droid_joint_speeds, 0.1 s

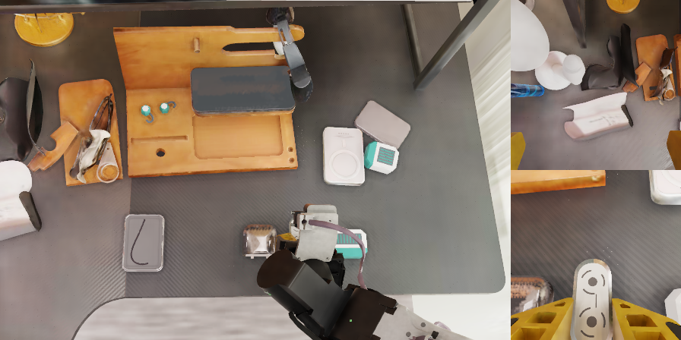R joints 55 55 9 -12 36 46, 187 -170 28, 72 3 -70, 0 -100 -4, 21. L joints 14 76 97 -84 7 11, 271 324 314, 47 0 -88, 3 -100 1, 94. Camera 2 -4 870, 33 -12 -94, -3 -99 11

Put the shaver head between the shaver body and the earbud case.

[0.04, -0.05, 0.00, 0.01, 0.05, 0.02, 0.83, 0.00, 0.00, 0.00, 0.00, 0.00, 0.00, 0.00]
